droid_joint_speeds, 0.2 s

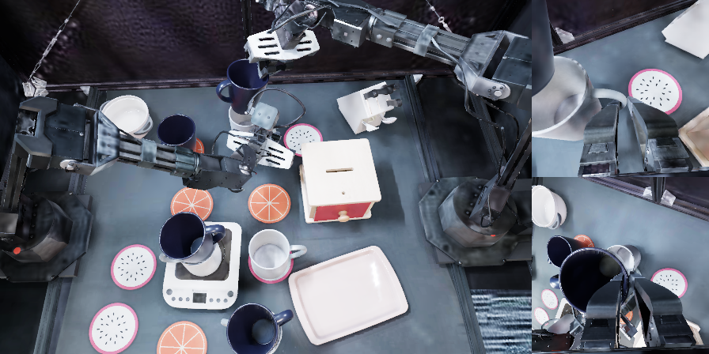R joints -36 12 -7 6 57 31, 284 -31 205, 19 42 -89, 39 -86 -32, 5. L joints 8 35 7 -98 -48 61, 225 -50 55, 78 -36 -52, -42 -91 0, 7. Camera -285 -27 839, 45 0 -89, -3 -100 -2

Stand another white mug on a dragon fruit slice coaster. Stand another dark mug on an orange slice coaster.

[0.18, 0.12, -0.44, -0.15, 0.26, 0.19, 1.00, 0.00, 0.00, 0.00, 0.00, 0.00, 0.00, 1.00]
